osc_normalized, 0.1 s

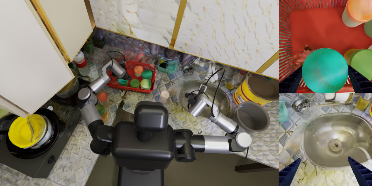R 358 -373 207, 63 -27 -73, -39 -92 0, 103. L 545 180 115, 38 -7 -92, -18 -98 0, 90. Camera -193 20 1269, 47 1 -88, 5 -100 1

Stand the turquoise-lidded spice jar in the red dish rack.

[0.000, 0.000, 0.000, 0.000, 0.000, 0.000, -0.99, -0.002, 0.004, -0.016, 0.000, 0.000, 0.000, 0.05]
